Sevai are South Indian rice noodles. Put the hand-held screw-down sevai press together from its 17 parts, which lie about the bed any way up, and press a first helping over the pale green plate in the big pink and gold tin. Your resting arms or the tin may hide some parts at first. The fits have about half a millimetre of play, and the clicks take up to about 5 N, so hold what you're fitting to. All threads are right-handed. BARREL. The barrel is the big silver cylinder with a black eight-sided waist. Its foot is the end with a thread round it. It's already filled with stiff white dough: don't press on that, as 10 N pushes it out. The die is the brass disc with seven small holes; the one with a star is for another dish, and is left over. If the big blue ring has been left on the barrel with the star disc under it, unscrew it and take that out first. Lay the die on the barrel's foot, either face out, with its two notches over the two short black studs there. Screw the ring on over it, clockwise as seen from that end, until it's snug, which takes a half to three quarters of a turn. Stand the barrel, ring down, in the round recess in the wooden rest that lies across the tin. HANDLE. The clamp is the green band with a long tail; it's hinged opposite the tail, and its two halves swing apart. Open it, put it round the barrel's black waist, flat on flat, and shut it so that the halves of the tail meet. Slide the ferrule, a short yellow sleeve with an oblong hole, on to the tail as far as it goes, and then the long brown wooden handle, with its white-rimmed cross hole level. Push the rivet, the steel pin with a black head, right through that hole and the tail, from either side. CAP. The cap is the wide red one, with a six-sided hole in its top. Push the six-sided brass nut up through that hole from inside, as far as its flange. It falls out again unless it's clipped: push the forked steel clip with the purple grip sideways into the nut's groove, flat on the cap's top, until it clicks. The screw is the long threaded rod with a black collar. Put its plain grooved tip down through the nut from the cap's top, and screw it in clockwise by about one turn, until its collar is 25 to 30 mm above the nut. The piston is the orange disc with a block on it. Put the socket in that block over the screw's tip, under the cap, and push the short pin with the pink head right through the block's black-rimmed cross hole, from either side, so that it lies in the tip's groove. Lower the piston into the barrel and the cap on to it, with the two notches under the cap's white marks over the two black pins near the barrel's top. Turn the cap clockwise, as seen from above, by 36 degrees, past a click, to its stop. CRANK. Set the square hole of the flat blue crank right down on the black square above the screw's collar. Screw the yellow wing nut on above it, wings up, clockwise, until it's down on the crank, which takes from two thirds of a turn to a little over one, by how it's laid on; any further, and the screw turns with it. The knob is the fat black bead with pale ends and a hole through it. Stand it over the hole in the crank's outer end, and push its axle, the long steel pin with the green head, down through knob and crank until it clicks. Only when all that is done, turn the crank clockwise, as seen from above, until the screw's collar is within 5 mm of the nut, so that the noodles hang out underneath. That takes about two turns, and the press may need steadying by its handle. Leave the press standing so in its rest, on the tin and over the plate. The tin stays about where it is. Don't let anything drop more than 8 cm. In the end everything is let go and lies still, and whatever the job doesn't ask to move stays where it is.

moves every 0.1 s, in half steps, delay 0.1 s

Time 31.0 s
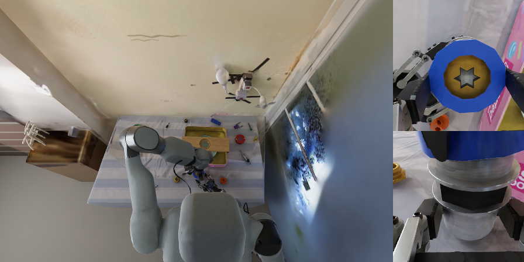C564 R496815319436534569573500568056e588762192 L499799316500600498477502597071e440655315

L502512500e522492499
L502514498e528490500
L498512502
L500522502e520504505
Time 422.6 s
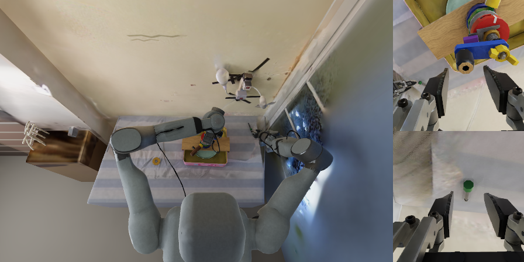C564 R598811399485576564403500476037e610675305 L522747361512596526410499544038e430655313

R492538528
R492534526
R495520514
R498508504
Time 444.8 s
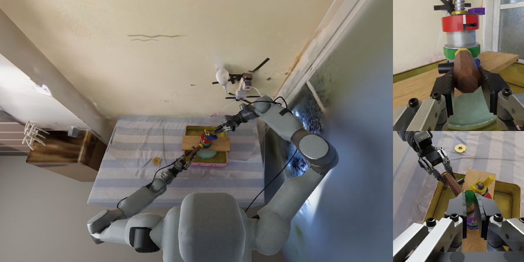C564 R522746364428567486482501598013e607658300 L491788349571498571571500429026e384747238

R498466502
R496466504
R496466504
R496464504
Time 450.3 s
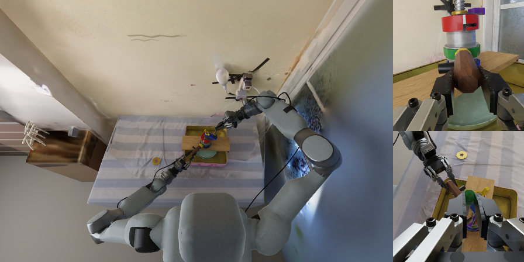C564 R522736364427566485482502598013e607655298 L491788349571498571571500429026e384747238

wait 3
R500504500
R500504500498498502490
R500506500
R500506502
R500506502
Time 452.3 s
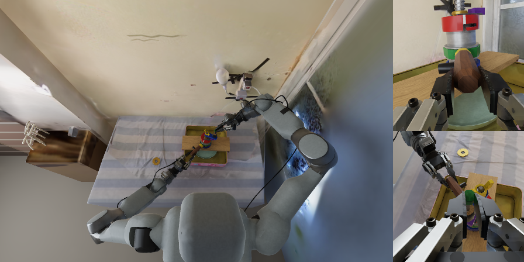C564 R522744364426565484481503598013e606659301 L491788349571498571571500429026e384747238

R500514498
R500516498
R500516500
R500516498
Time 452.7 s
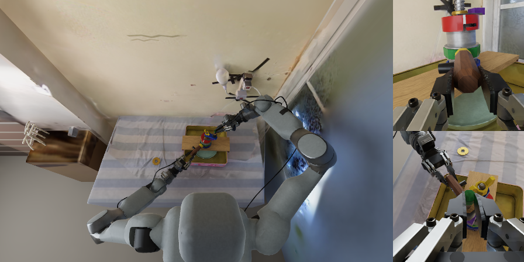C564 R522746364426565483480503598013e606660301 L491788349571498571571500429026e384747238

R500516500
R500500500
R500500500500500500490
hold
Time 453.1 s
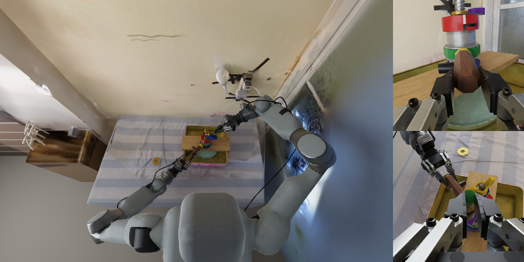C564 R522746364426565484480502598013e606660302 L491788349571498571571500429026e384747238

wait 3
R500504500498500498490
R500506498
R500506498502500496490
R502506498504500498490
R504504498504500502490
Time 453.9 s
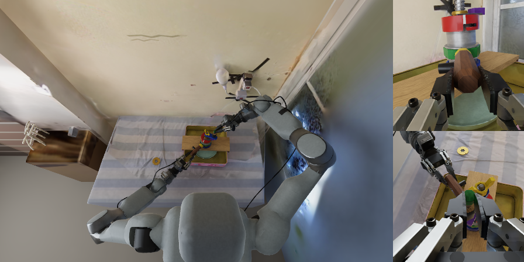C564 R521746364426566484480501598013e606660302 L491788349571498571571500429026e384747238

R506504498500502504490
R504506500498502504490
R502508500494500502490
R502508500492500499490
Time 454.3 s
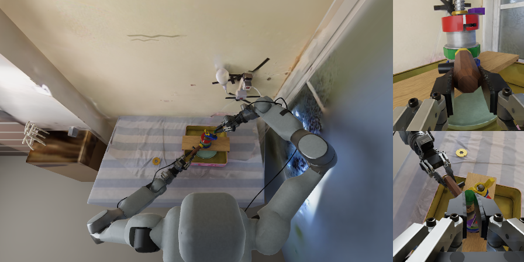C564 R521746364424563484480501598013e607661302 L491788349571498571571500429026e384747238

R500508500494500496490
R500508498496500494490
R502506498500500496490
R504504496504500498490
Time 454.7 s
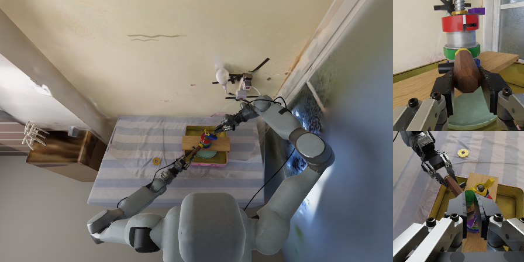C564 R521746365425564483480503598013e606661302 L491788349571498571571500429026e384747238

R504504496
R504504498
R504506498
R504506498
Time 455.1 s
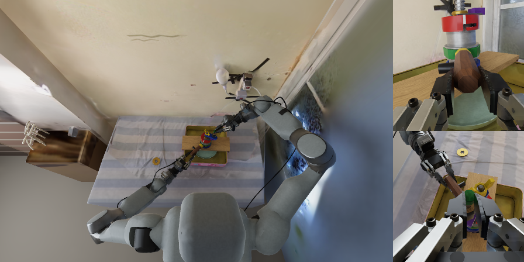C564 R521746364425565484480502598013e606660302 L491788349571498571571500429026e384747238

R500500500
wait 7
R500502500
R500504500
R500506500
R500508500
R500510500
R500512500
R500514500
R500500500
hold
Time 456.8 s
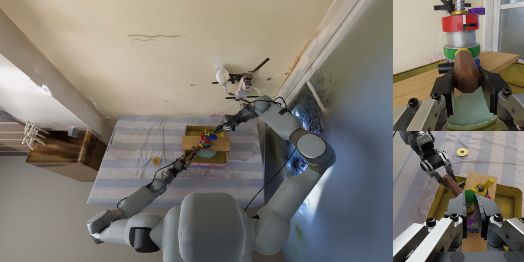C564 R521746364425565484480501598013e606660302 L491788349571498571571500429026e384747238

hold
hold
hold
R500492500
R500480500
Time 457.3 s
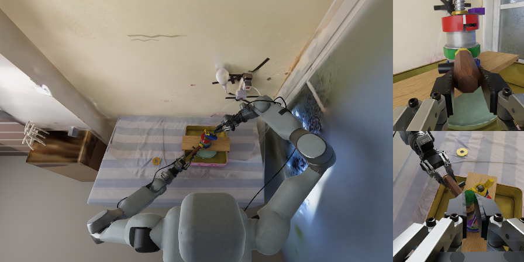C564 R521746365426565484481502598013e606660302 L491788349571498571571500429026e384747238

R500472500
R498466502
R498466502
R498466502
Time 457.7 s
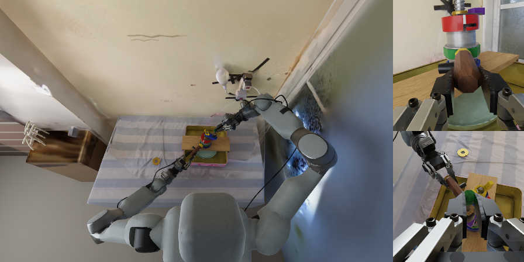C564 R521742364426566483480503598014e606658301 L491788349571498571571500429026e384747238

R498466504
R498466504
R498476504
R498486504
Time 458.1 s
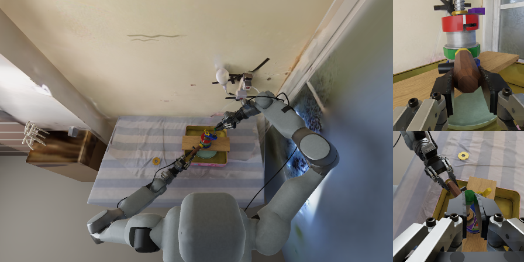C564 R521738364426566483480503598014e606656300 L491788349571498571571500429026e384747238

R500492502
R500492502
R500492502
R500494502
R500496502
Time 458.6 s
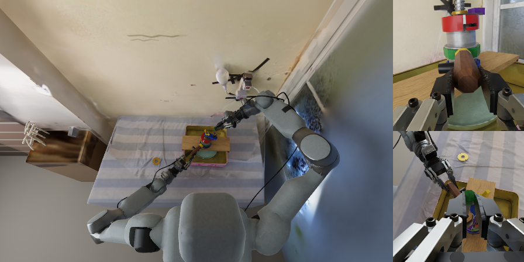C564 R521737364426565483480502598014e606656299 L491788349571498571571500429026e384747238

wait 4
R502500500
R504502498
hold
hold
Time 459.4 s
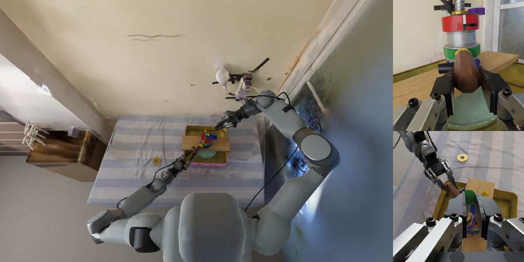C564 R521736365426565484480502598014e607656299 L491788349571498571571500429026e384747238

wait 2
R500504498498500500490
R498506498
R498508500
R500508500
R500508500
R500508502
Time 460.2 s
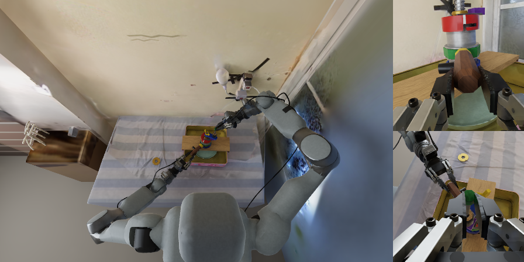C564 R522737364426565483480503598014e607657300 L491788349571498571571500429026e384747238

R498512500
R498516500
R500516500
R500518498
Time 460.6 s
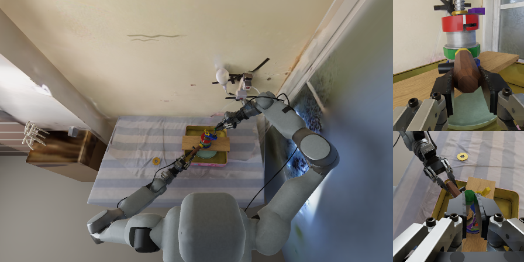C564 R522739364426565484480502598014e607657300 L491788349571498571571500429026e384747238

R498518500
R498514500
R498516500
R498518500
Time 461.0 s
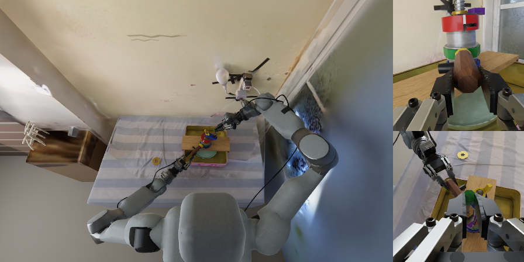C564 R522742364425565484480502598014e607659301 L491788349571498571571500429026e384747238

R498516498
R498514500
R498516500
R498516498
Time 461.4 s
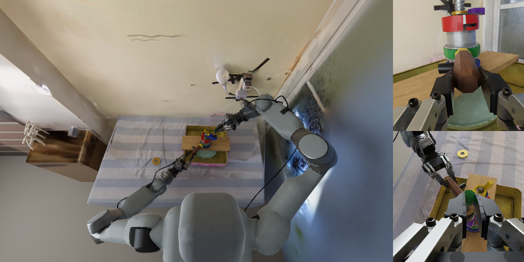C564 R522744364425565484480502598014e607659301 L491788349571498571571500429026e384747238

R498516500
R498518500
R498516498
R498516500
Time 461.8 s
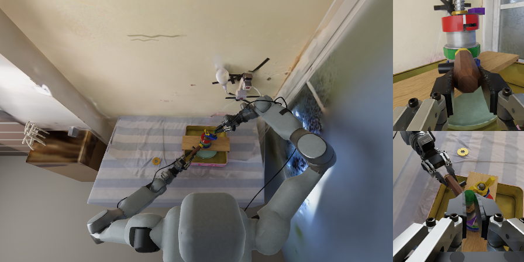C564 R522746364425565484480502598014e607660302 L491788349571498571571500429026e384747238

R498520500
R500500500500500500490
R500500500
hold
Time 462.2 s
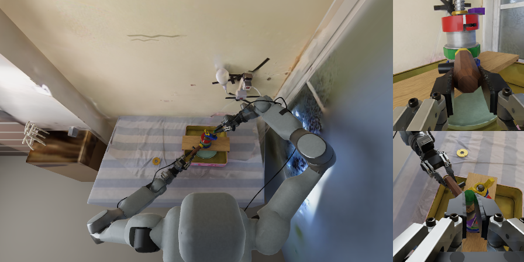C564 R521746364425564484480502598014e606661302 L491788349571498571571500429026e384747238

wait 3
R498504500498500498490
R500506498
R500506498502500496490
R500506498504500498490
R502504498504500502490
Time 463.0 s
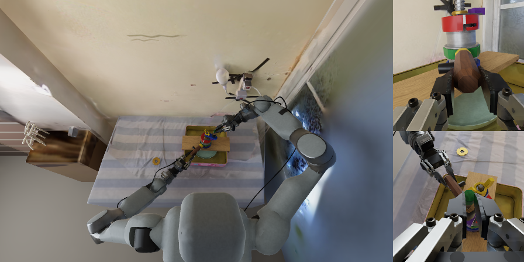C564 R521746365426565485480501598014e607660302 L491788349571498571571500429026e384747238

R504506498500500506490
R504506500498500506490
R502508502496500502490
R500508502494500500490
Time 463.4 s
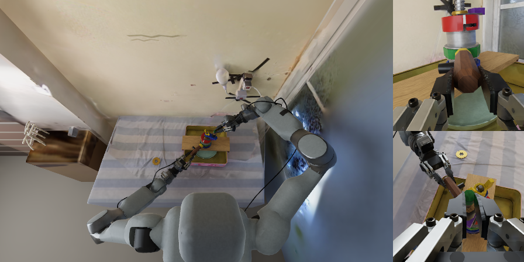C564 R521746364424563484480500598014e607661302 L491788349571498571571500429026e384747238

R498508500494500496490
R498508498496500494490
R500506498500500496490
R502506498504500500490
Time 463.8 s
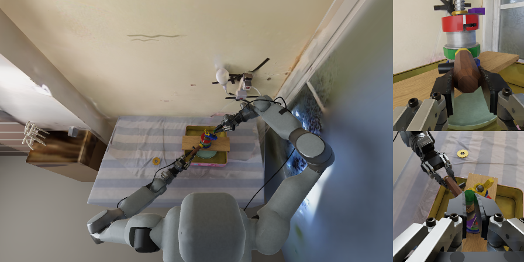C564 R521746365425564483480503598014e606661302 L491788349571498571571500429026e384747238

R502506498
R504506496
R502506498
R502508498
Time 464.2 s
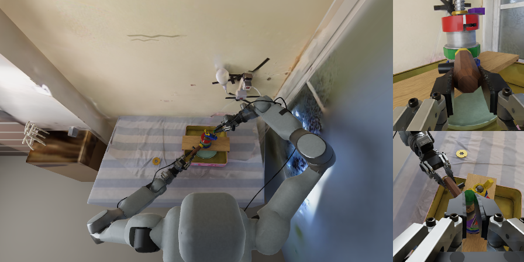C564 R521746365425564484480501598014e607661302 L491788349571498571571500429026e384747238

R500500500
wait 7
R500502500
R500504500
R500506500
R500508500
R500510500
R500512500
R500514498
R500500500
hold
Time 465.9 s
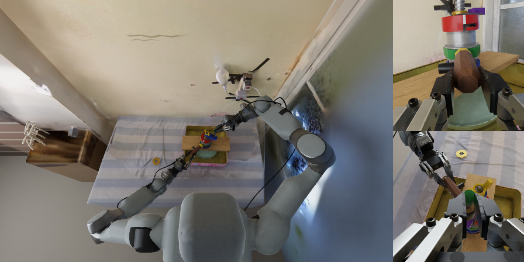C564 R521746365424564484480501598014e606661302 L491788349571498571571500429026e384747238

hold
hold
hold
R500492500
R500480500
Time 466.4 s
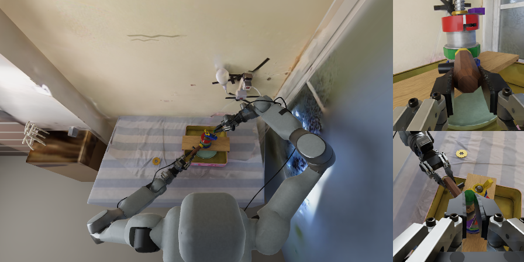C564 R521746365425564484480502598014e606661302 L491788349571498571571500429026e384747238

R500472500
R498466502
R496466502
R496466502
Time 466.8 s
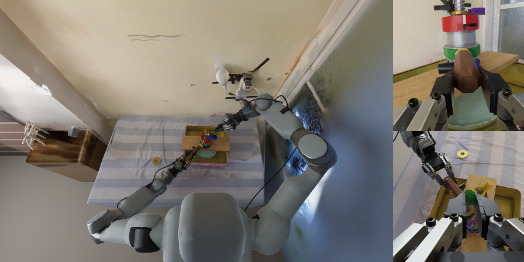C564 R521742365425565483480502598014e606659301 L491788349571498571571500429026e384747238

R498466502
R498466504
R498476504
R498486504
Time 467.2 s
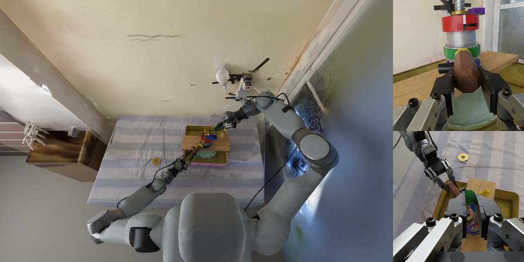C564 R521738364425565483480502598014e606657300 L491788349571498571571500429026e384747238

R498490502
R498492502
R498492502
R498492502
R498494502
hold
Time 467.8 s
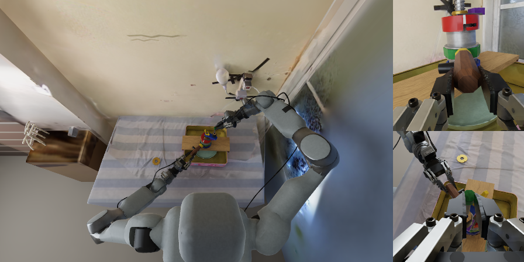C564 R521736365425564484480502598014e607657300 L491788349571498571571500429026e384747238

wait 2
R504500500
R510502499
R508502499
R504502498
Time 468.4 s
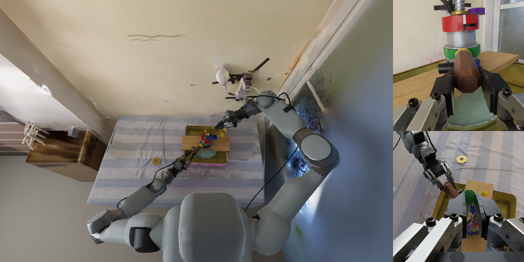C564 R522736365425564484480501598014e607657299 L491788349571498571571500429026e384747238

hold
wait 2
R502502500498500498490
R502504500
R500506502
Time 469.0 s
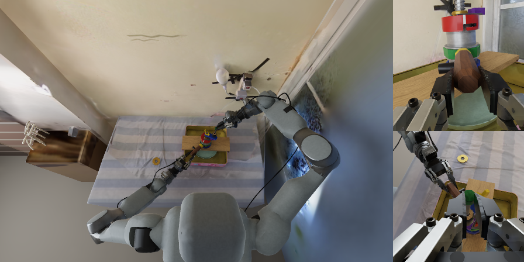C564 R522737365425564484480502598014e607657299 L491788349571498571571500429026e384747238

R498508500
R498508500
R498510500
R498514500
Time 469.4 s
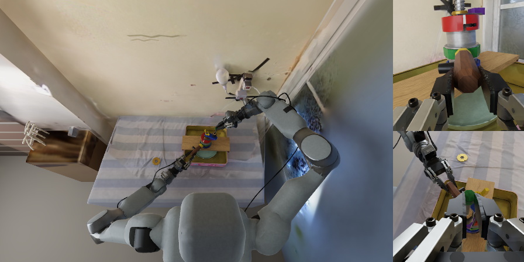C564 R522737365425564484480502598014e607657299 L491788349571498571571500429026e384747238

R498518500
R498516500
R498516500
R498516500
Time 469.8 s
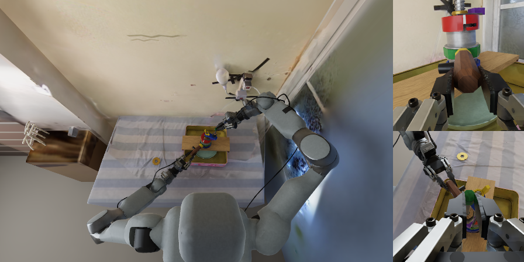C564 R522740365425564484480502598014e607658300 L491788349571498571571500429026e384747238

R498516498
R498516500
R498518498
R498518498
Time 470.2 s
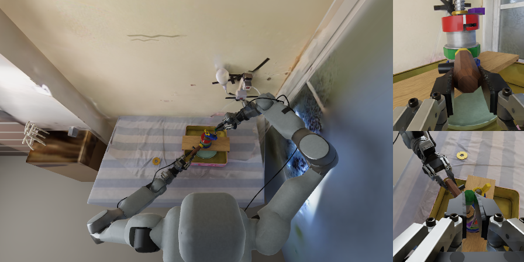C564 R522742365425564484480502598014e607659301 L491788349571498571571500429026e384747238

R498516500
R498516500
R498516500
R498516500
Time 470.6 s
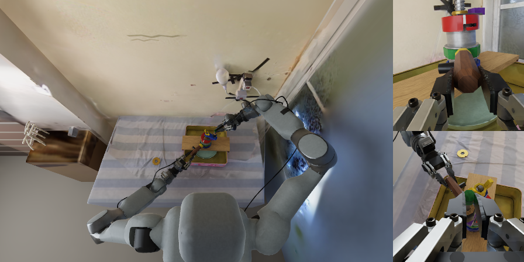C564 R522745365425564484480502598014e607660301 L491788349571498571571500429026e384747238

R498518500
R498516500
R498516500
R498518500
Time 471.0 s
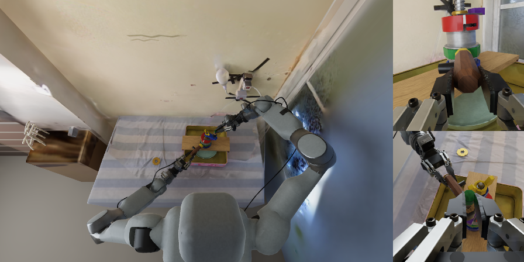C564 R522746365425564484480501598014e607661302 L491788349571498571571500429026e384747238

R500500500
R500500500500500500490
hold
hold
